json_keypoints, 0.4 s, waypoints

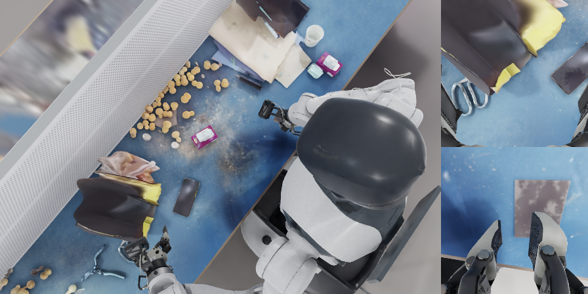R 225 -190 41, 15 4 -99, 23 -97 0, 29. L 352 456 217, 75 -30 -58, -38 -92 -2, 121. Camera 231 215 1411, 9 -12 -99, -79 -62 0
{"right": {"points": [206.3, -195.4, 160.0, 219.0, -166.8, 41.6, 230.3, -214.1, 41.4]}, "left": {"points": [261.5, 491.5, 287.5, 325.3, 390.8, 215.9, 378.8, 520.8, 218.7]}}

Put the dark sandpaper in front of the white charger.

{"right": {"points": [202.2, -196.9, 131.4, 215.4, -168.3, 13.1, 225.7, -215.5, 12.7]}}
